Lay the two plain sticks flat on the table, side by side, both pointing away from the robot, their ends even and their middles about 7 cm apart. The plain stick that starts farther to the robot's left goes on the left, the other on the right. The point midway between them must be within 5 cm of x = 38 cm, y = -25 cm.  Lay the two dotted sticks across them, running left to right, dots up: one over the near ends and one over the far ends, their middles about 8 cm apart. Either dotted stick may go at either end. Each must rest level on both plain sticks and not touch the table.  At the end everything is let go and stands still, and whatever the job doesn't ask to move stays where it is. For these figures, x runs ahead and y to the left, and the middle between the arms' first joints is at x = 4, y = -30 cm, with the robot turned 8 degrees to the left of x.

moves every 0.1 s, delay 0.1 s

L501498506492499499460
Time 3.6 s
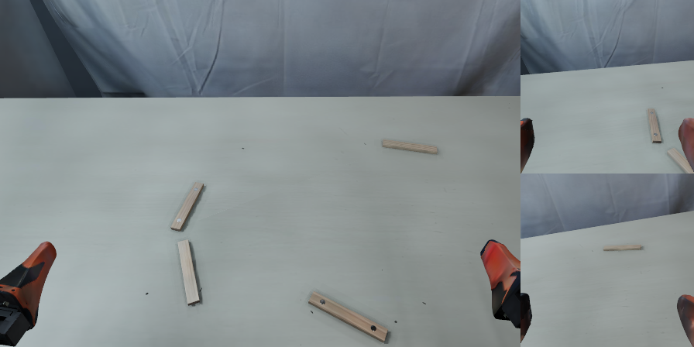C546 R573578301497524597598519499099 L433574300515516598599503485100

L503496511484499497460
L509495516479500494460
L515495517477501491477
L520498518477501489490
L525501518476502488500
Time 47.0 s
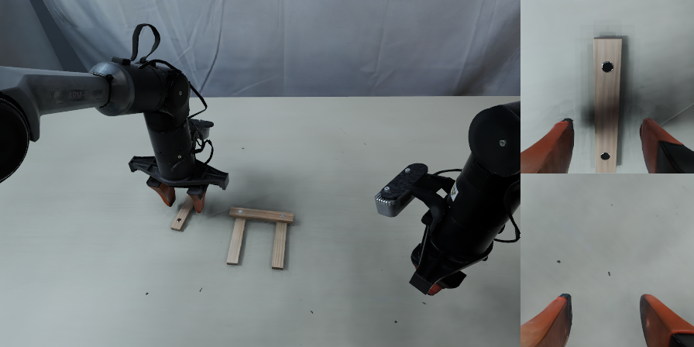C546 R556604308501600498573500568044 L467619348500600497597500476044

hold
L501502503
L501503505501501500500
L501505506
L501505507
L500504506
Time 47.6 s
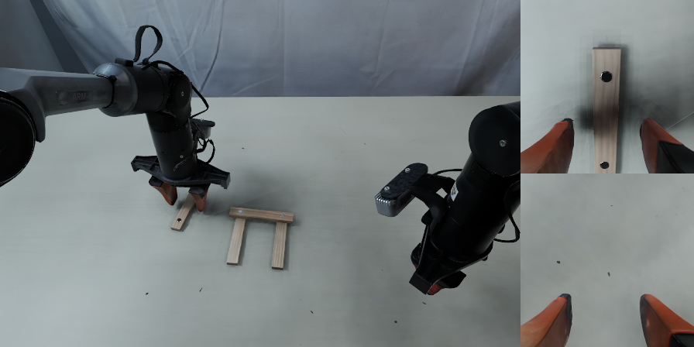C546 R556604308501600499573500568044 L467620350500600498597500476044

L500505503
L499505501
L498506500
L498507500
L498508499
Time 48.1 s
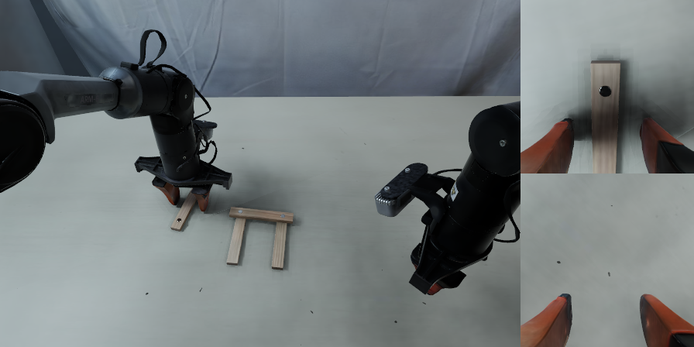C546 R556604308501600499573500568044 L468622351500600498597500476044

L498509498
L497510497
L500500500500500500500
L500500500
hold
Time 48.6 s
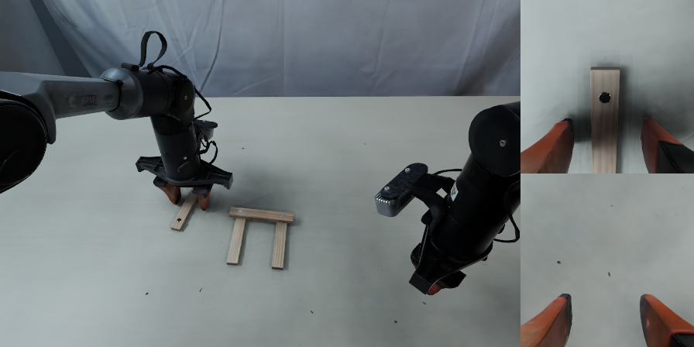C546 R556604308501600499573500568044 L468622352500600500597500476044

hold
L499501498
L499501498
L499500498498500501460
L499499498497501501460
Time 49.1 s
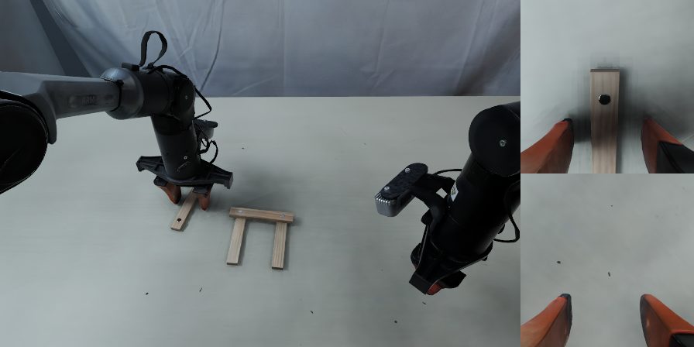C546 R556604308501600499573500568044 L468622353500600500597500476037

L499499498497501501471
L499499497498501501484
L500493496498504501485
L502486494498508501485
L506482491499515500490
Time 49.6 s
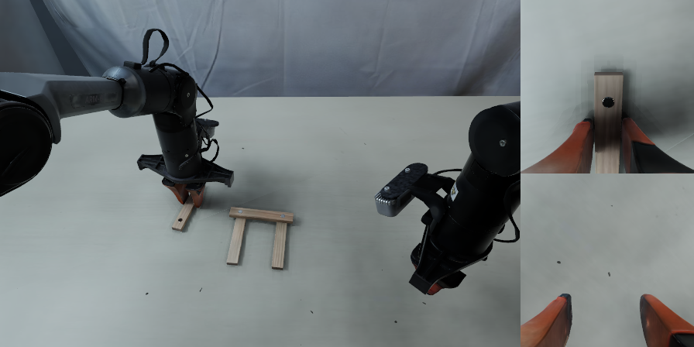C546 R556604308501600499573500568044 L469622352500600498597500475016

L509480490500521500490
L512480488500524500490
L513482485500525500490
L515484482500525500490
L516486480500525500490
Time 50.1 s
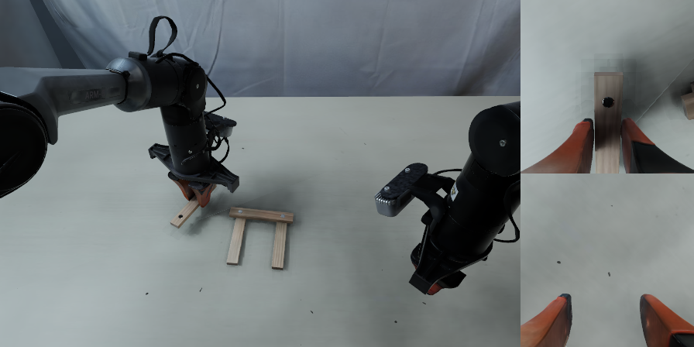C546 R556604308501600499573500568044 L473616349499600498586499449016

L517488478499525500490
L518490477499525500490
L519492476499525500490
L520493475499525500490
L521494475499525500490
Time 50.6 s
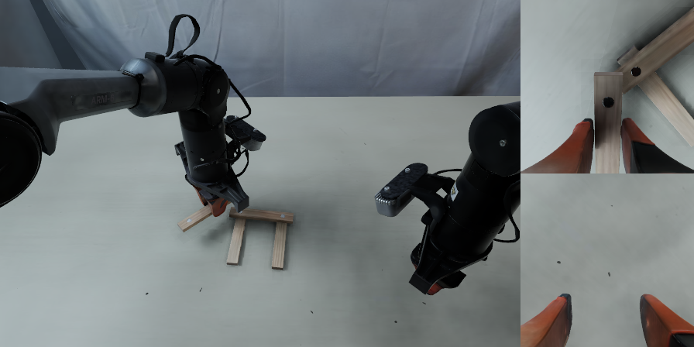C546 R556604308501600499573500568044 L482613341499600498564499423016

L521495475500524500490
L520497476500524500490
L520499477500524500490
L519501479500525499490
L519501480500525499490
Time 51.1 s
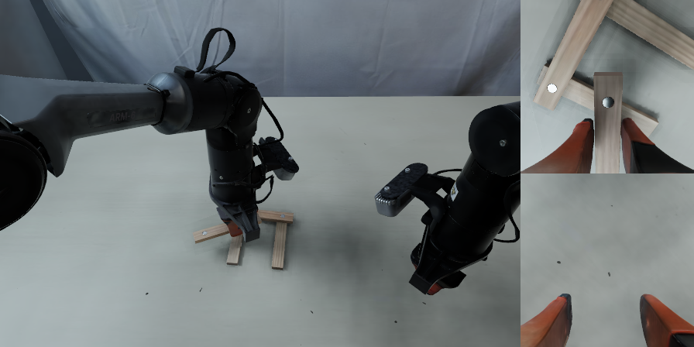C546 R556604308501600499573500568044 L491614332497600497535498407016

L517503483500525499490
L516504485500523499490
L510503489500517499490
L508506491500515499490
L506508492500515499490
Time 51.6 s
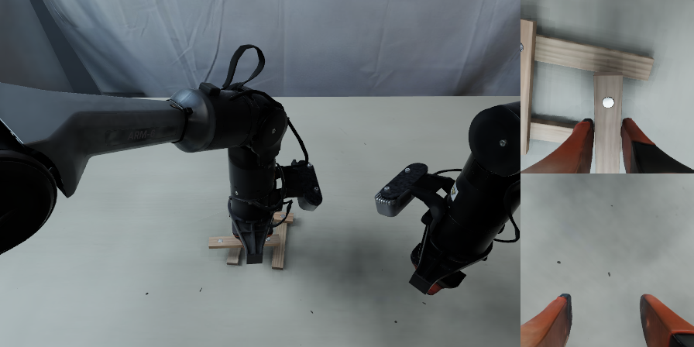C546 R556604308501600499573500568044 L497615326497600498506498400016

L506508492500515499490
L504506494500511499490
L503507495499507500490
L502508496499504500490
L502510496499503500490
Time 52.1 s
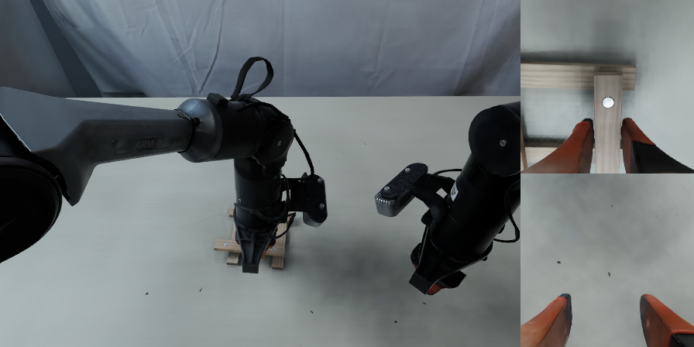C546 R556604308501600499573500568044 L499617324498600498492498400016

L502510496499503499490
L501508496
L501505496
L501503497
L501502497
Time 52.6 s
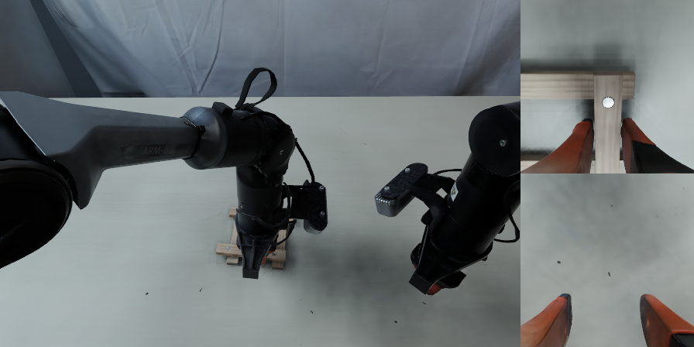C546 R556604308501600499573500568044 L499620324498600498489498401016

L501502497
L501502497
L500501497
L500501498
hold
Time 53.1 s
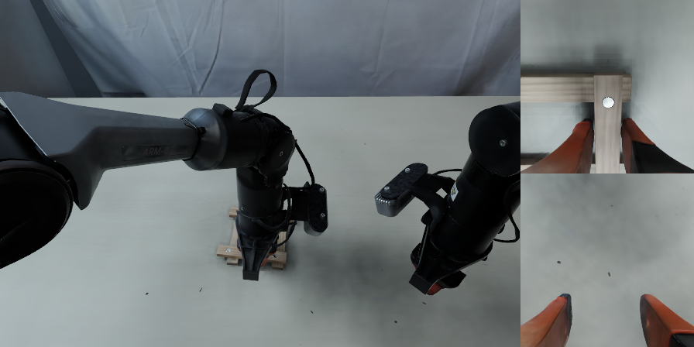C546 R556604308501600499573500568044 L500620323498600498489497401016

hold
hold
L500498499500500500528
L499497499500500501528
L496489499500497501522
L494481500501494500505
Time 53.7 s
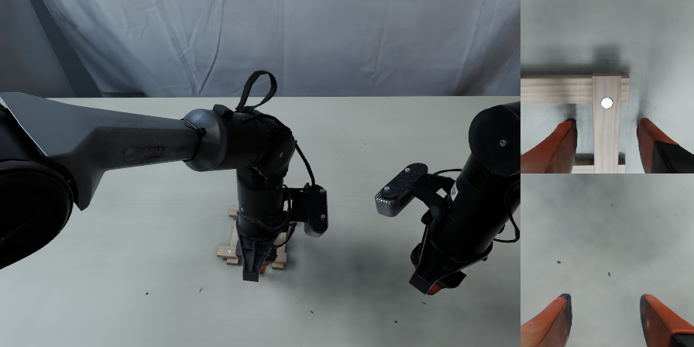C546 R556604308501600499573500568044 L500620323498600497488497401041

L482475501501488500500
L471472500501484500500
L460475501500482501500
L455479501500482501500
L458483501500484501500
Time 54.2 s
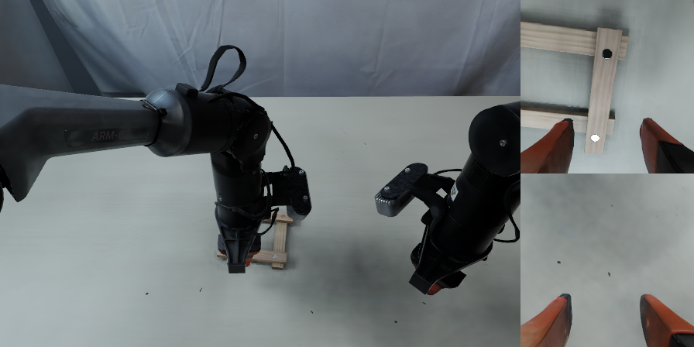C546 R556604308501600499573500568044 L490612322499600498506498400044

L458485501500486501500
L461487501501487501500
L464488502501488501500
L471490502501490500500
L476491503501492500500
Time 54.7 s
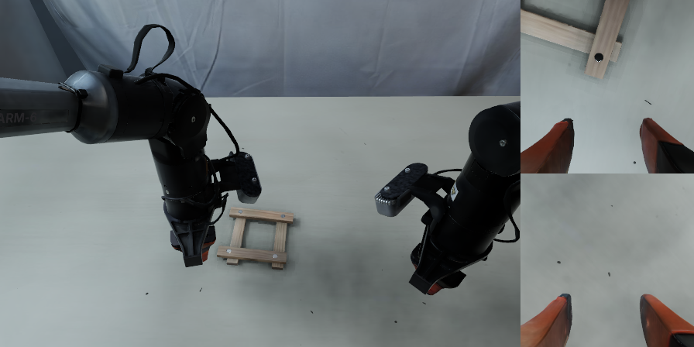C546 R556604308501600499573500568044 L476608321499600497521497402044

L479492503502494500500
L483493502502495500500
L485493502501495501500
L487494504502496501500
L488494504502496500500
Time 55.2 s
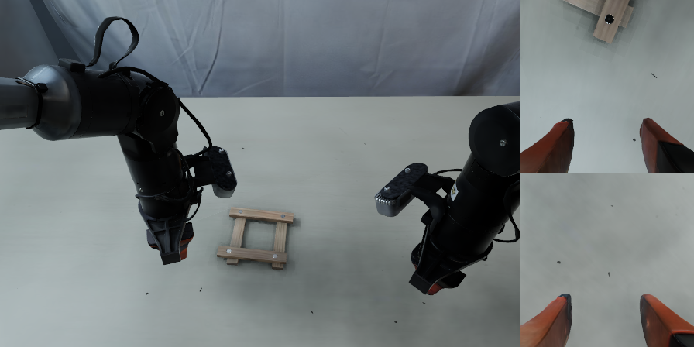C546 R556604308501600499573500568044 L470606321499600496527497404044

L487494503502496500500
L488494503501496500500
L490494504502497501500
L493495504
L495495503
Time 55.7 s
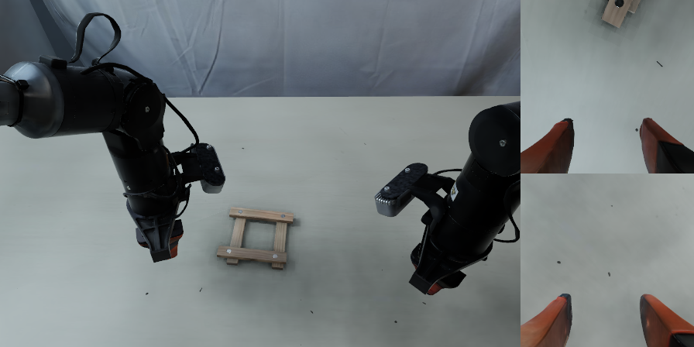C546 R556604308501600499573500568044 L466606321499600497531497405044

L496496503
L496496503
L496497502
L498498502
L499499501
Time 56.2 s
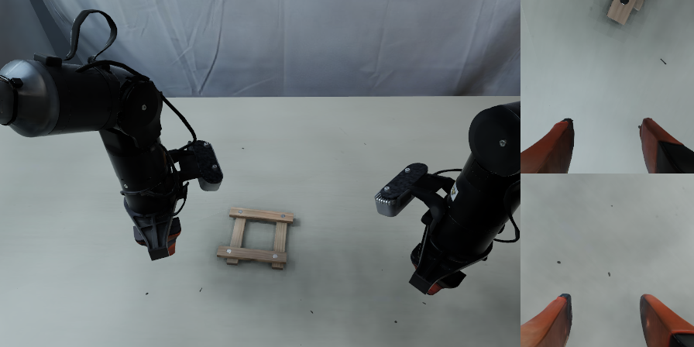C546 R556604308501600499573500568044 L466605321499600498532498405044

hold
hold
hold
hold
hold
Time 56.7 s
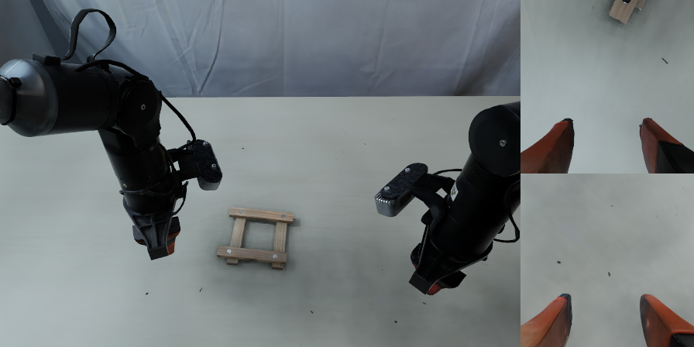C546 R556604308501600499573500568044 L465605322499600498532499405044

hold
hold
hold
hold
hold
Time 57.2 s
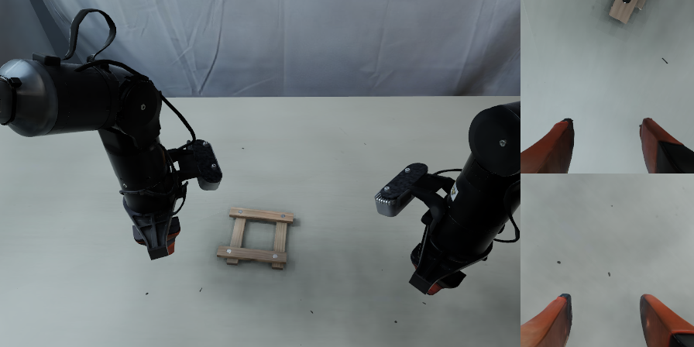C546 R556604308501600499573500568044 L465605322499600498532499405044

hold
hold
hold
hold
hold
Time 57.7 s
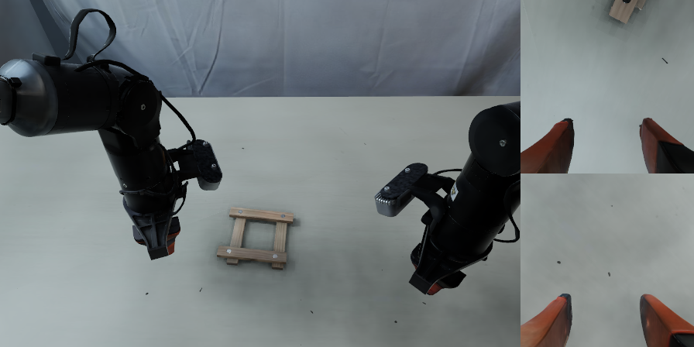C546 R556604308501600499573500568044 L465605322499600498532499405044

done
